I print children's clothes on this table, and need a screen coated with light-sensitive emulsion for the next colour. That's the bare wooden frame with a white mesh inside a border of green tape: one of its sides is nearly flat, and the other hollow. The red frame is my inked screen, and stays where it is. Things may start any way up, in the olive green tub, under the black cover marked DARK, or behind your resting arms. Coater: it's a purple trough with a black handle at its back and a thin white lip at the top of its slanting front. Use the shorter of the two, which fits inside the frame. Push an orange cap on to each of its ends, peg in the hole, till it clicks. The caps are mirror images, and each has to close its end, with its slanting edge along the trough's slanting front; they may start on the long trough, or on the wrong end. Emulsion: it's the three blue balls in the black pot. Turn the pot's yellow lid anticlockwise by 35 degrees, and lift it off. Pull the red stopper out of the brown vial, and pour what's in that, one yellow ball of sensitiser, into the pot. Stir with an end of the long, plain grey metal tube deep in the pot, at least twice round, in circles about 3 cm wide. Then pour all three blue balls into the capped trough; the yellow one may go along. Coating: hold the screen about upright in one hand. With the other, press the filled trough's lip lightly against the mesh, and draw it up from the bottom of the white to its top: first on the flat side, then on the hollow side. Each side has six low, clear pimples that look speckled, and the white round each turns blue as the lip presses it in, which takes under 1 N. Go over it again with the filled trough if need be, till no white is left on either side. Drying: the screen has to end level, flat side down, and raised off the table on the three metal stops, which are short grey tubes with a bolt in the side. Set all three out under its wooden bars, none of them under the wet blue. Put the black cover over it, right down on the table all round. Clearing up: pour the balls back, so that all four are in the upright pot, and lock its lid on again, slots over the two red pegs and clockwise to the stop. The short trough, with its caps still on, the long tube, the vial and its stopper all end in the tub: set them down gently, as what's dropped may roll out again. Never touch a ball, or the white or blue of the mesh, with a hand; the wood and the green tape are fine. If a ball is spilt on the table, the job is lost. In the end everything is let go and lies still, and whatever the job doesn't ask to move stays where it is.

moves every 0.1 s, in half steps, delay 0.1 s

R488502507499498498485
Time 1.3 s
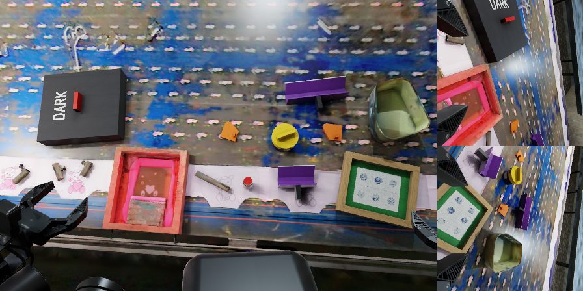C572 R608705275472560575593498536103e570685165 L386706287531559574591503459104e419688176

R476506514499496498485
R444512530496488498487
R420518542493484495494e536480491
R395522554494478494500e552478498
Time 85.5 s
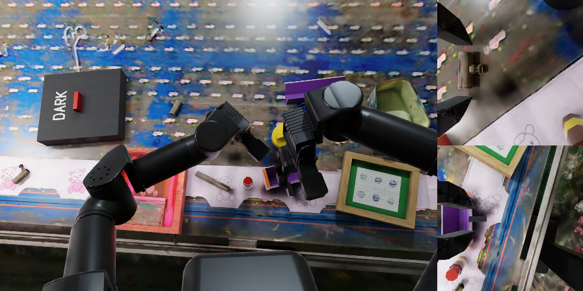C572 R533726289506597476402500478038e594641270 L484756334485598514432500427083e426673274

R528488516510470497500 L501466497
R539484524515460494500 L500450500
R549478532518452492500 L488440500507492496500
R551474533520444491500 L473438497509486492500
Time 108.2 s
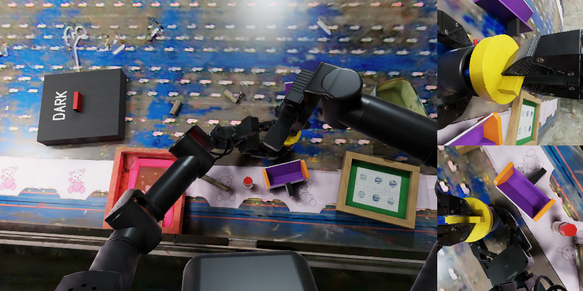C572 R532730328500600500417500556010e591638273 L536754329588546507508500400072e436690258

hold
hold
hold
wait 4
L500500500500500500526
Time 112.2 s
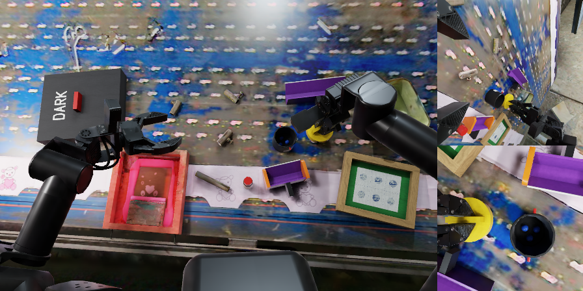C572 R560744334501600501456500590010e600648264 L454717330582546534550470419098e381674227

R497504499
R497504499
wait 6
R500510500
R500520500499498498490
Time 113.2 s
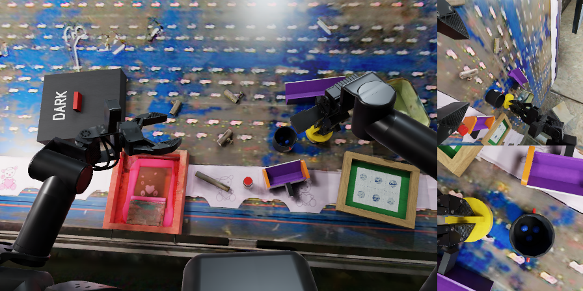C572 R560744334501600501456500590010e599648264 L454717330582546534550470419098e381673227

R501530497
R501534497
R502526496
R503514498
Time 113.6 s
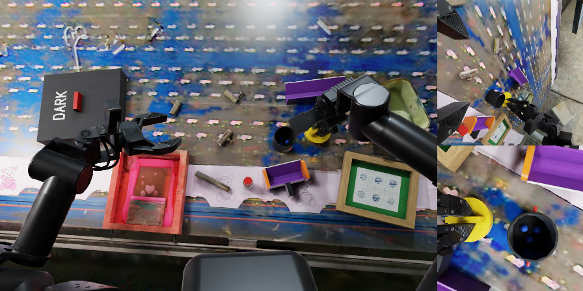C572 R559749334501600501456500590010e597650265 L454717330582546534550470419098e381673227

R502506499
R502504499
hold
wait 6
R500500500500498500526 L500500500500500500460
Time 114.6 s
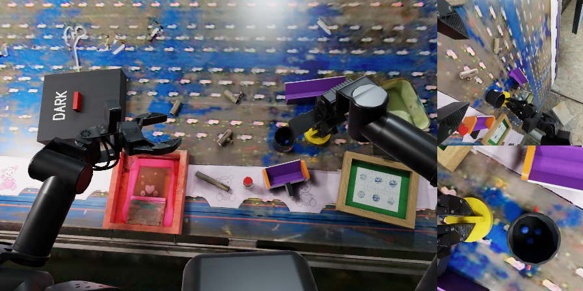C572 R560751334502600500456500590010e597651265 L454717330582546534550470419098e381673227

R500500500500498500526 L500500500500500500460
R500500500500500500522 L500500500500500500464
R500498500500500500509 L500500500500500500482
L500500500500500500495
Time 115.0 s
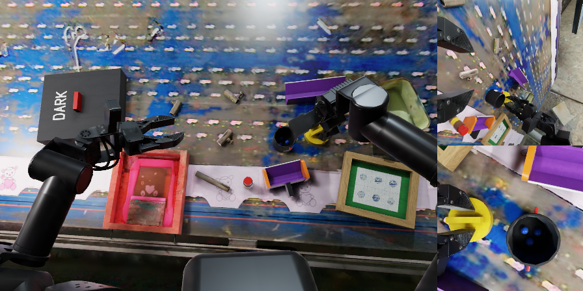C572 R560751334502600500455500589033e597650265 L454717330582546534550470419060e381673227

hold
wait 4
R500490500 L510506490503498501500
R500482500 L519510477504498502500
R502462503 L545524446508496502500
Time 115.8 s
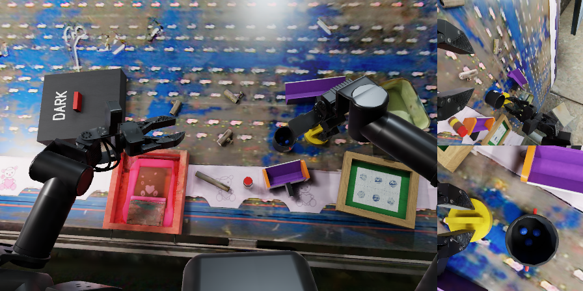C572 R559750334502600500455501589034e597650265 L455717329581546536551472419057e381674224

R502444503 L563534424514492504500
R500428507 L581548397511490503500
R499424505 L587552387511490503500
R500426507 L591550382513490502500
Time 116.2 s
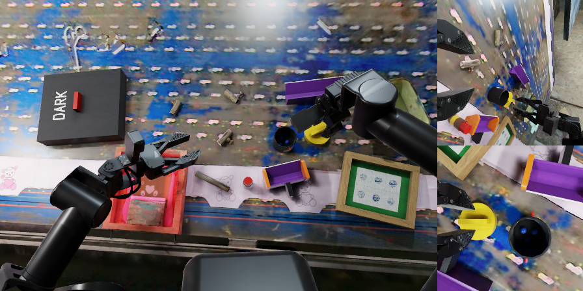C572 R560739333502600499455501589034e600646264 L467723316576545547558484420057e383676210

R500430507 L591550382513490502500e549522393
R500448507e509492492 L593550386512490500500e558522401
R500464504e508500493 L591548394512490500500
R500486500 L581550421507494500500
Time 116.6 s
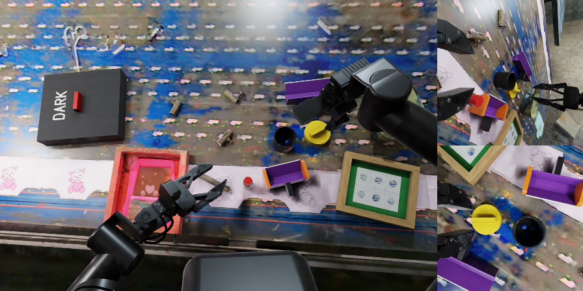C572 R560727334502600500455501589034e603642263 L484732296570540559565497424057e391680192

L568552446503494498500
L545538481
L530526499
L512510509
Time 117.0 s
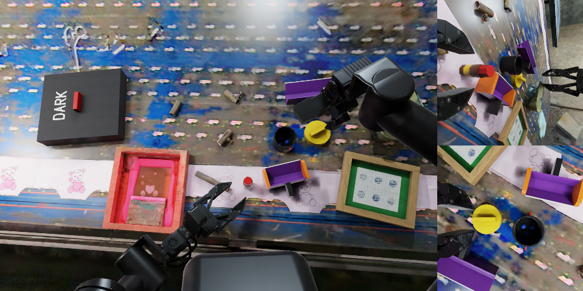C572 R559726334502600500455500589034e603642263 L495741287568539562567499426057e399684185

L506502506
hold
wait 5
L511514507503500501500
L521530516
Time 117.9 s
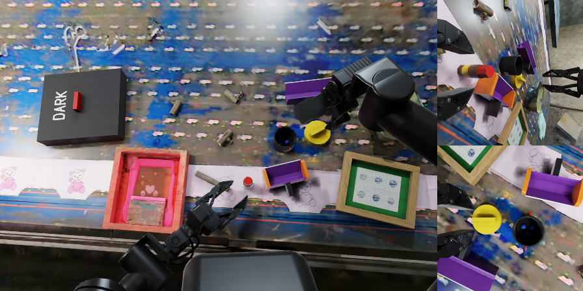C572 R560726334502600500455500589034e603642263 L497742288568538562568500426057e402686187

L529544527
L534548536
L528536528
L518520519
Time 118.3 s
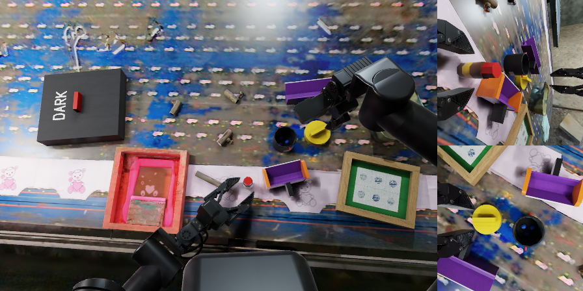C572 R560726334502600500455500589034e603642263 L502751293568538563568500426057e408691191

L508508509
L502502503
L500500500
hold
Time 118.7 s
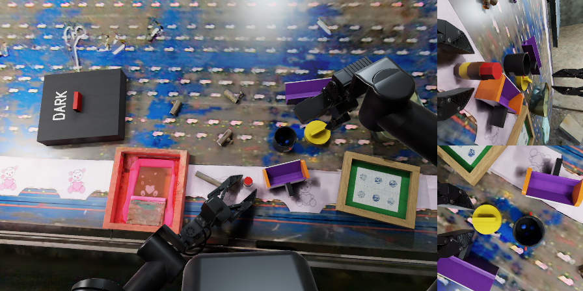C572 R560726334502600500455500589034e603642263 L504753295568538563568501426057e410693193

L500500500500500500460
L500502500500500500460
L500502500500500500460
L499504498498500501470
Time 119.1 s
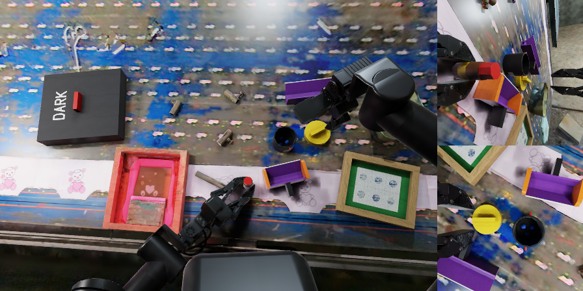C572 R560726334502600500455500589034e603642263 L504752295568537563568501426029e410693193

L499504498499500503473
L499504498499500503473
L499504498498500501473
L499504498
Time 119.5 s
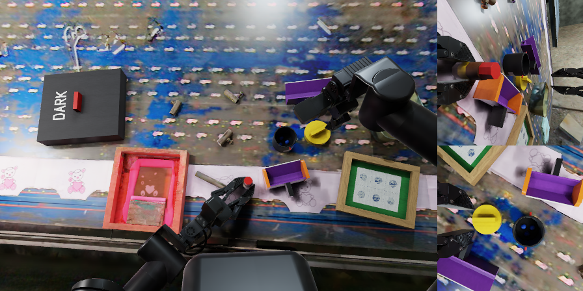C572 R560726334502600500455500589034e603642263 L504752295568537563568501426028e410693193

L499504498
L499504498
L499504498
L499504498
L499504498
L499504498
L499504498
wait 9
R487490498500498504517 L499494498
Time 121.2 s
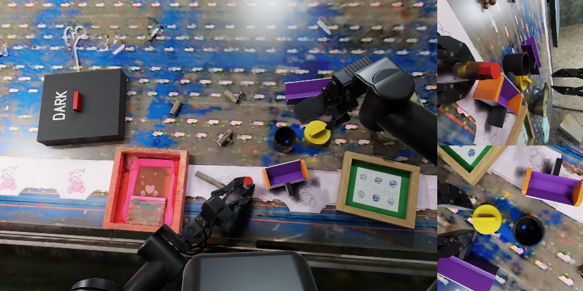C572 R560726334502600500455500589034e603642262 L504752295568538563568501426028e410693193

R475482493501498509517 L499486498
R446458490503494521513 L499464503502500499490
R425440486505490529505 L499442510504502500490
R409426483506488534500 L499422535513504499490
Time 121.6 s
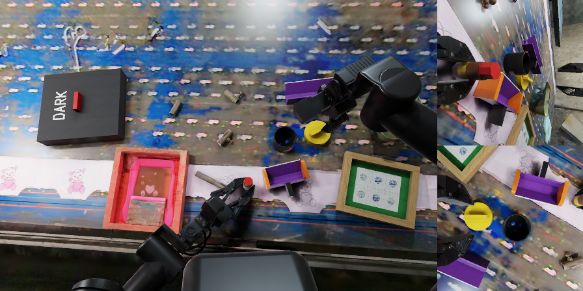C572 R552720332491600501453495588050e605641261 L504750294568540562567501426028e409693193

R401420481505486536500 L500418556521508500490
R400418479506486538500 L497418583529510502490
R400418479508486537500e506516487 L496414601533512504490
R402424478508486537500e500524493 L496414609535514505490
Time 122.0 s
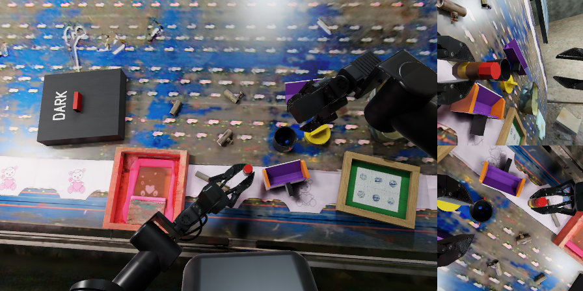C572 R533704328465594502449479583051e607640259 L503738305571533562562511423028e407693199

R399430478504488539500 L495412611537514504490e511516575
R411456482503490529500 L495420602535512505490e515514570
R423480487505492520500 L498422596532510503490
R446502490503494512500 L501438569523508500490
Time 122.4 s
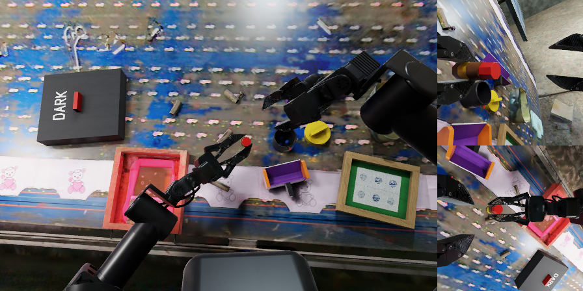C572 R515693325445583503450464578051e607644258 L502725324576524561553531421028e407696212

R467512491 L500452548516506500490
R484510496 L503470521509504499490
R492506498e494512501 L503478510506502499490
R495502499 L505484501
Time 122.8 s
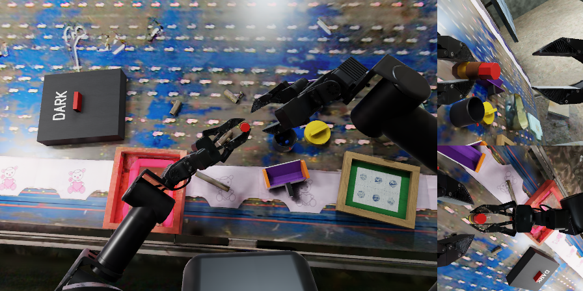C572 R509694324442581502449462577051e605646260 L502720332578520560550537422028e408696220

R495500499 L504484500
L504484500
L504484500
L504484500
L504484500
L504484500
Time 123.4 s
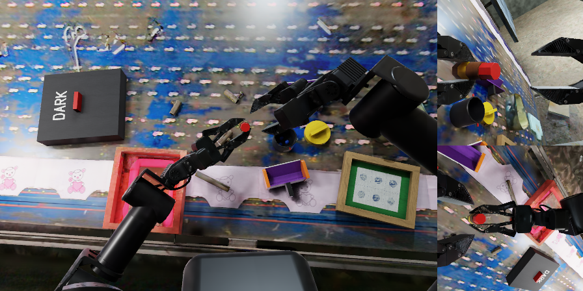C572 R509694324441581502449462577051e605647259 L502720332578520560550538422028e408696220

L503488501
L503490501
L501494502
L500496500
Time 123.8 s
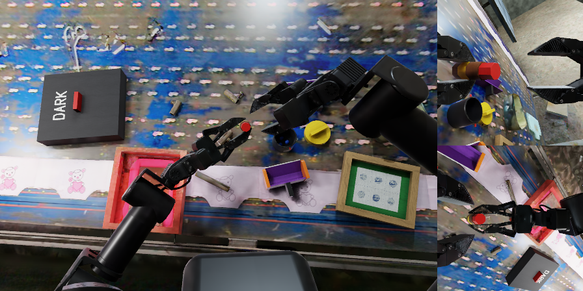C572 R509694324441581502449462577051e605647260 L502718332578519560550538422028e408696220

hold
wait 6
R493508500
R486518499498500501500
R473536497
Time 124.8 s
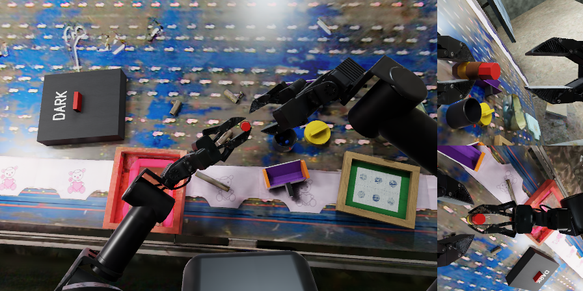C572 R508695324441581502449461577051e604648260 L502718332578518560550538422028e408696220

R466552497
R465550492
R469544495
R480528498
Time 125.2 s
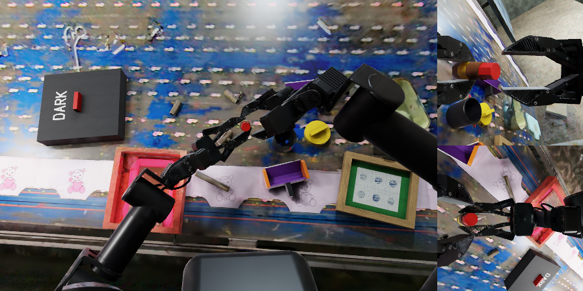C572 R502703324441581502449462577051e601651262 L502718332578518560550538422028e408696220

R489518497
R496508500
R497506499e496510498
Re498510497
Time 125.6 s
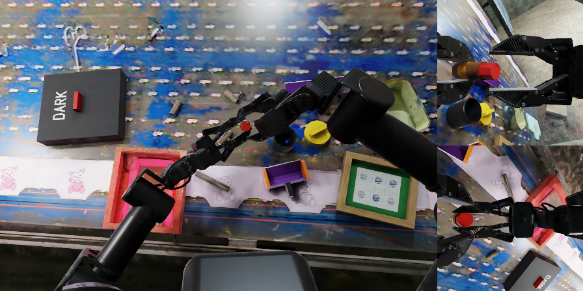C572 R499706324441581501449462577051e599653262 L502718332578518560550538422028e408696220

hold
hold
hold
hold
R500500500498500501460
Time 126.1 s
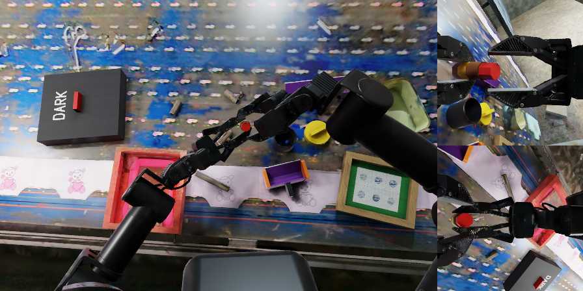C572 R499707324441581501449462577051e598654262 L502718332578518560550538422028e408696220

R500500500498500501460
R500498500501500502460
R500500500501500502475
R499500498500500500477
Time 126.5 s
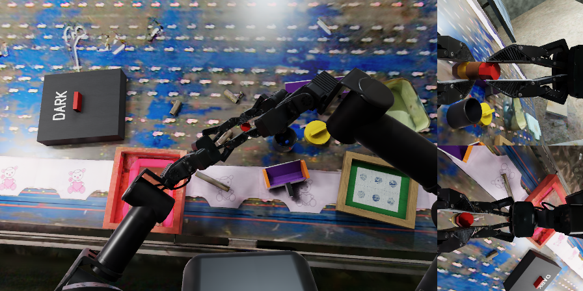C572 R499706324440580501450462578024e598654262 L502718332578519560550538422028e408696220

R499500498500500500477
R502500499500500500477
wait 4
R501496497
R500492496
R500484493
R498478489
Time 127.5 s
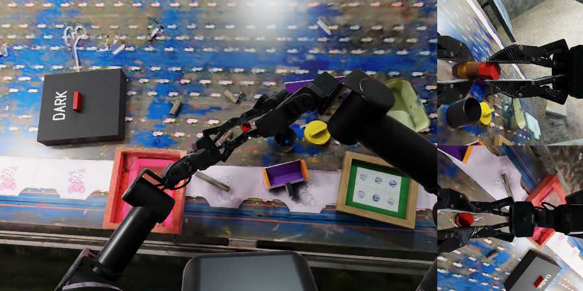C572 R500706324441580501450462578024e599654262 L503718332578518559550538422028e408696220

R499470487 L497502502
R498466485 L497504502
R497470488
R500474493
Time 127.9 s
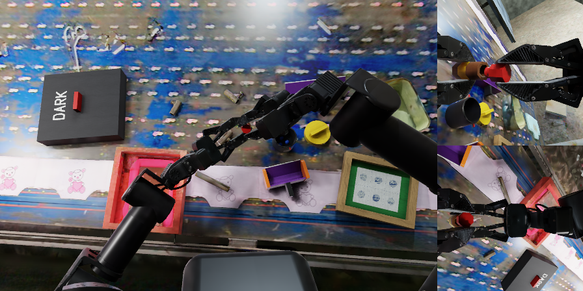C572 R500701321440580500450462578024e601652261 L503717332578518560550538422028e408696220

R501484497
R501492502
R501496502
hold
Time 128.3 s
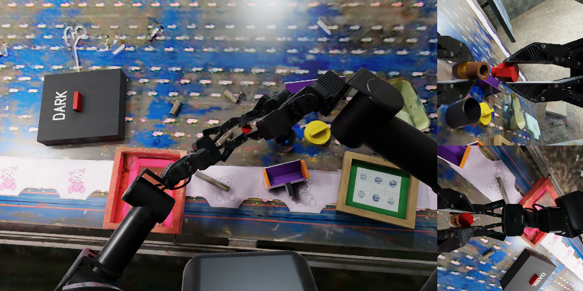C572 R500699320440580501450462578024e601651261 L503717332578518560550538422028e408696220

hold
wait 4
R501494497 L504502502502504503490
R500488493 L509506504506508506490
R503474489502500499490 L522508506511516515490
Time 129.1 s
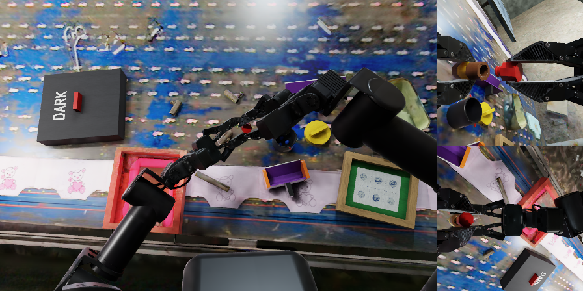C572 R500698320440580501450462578024e602651260 L503718332579519559549540422028e408696222

R506464487504500500490 L529512506515524521490
R522468494519500496490 L535508512520532526490
R537478500532502491490 L538512517522534529490
R556498509548502486490 L539510519523534531490
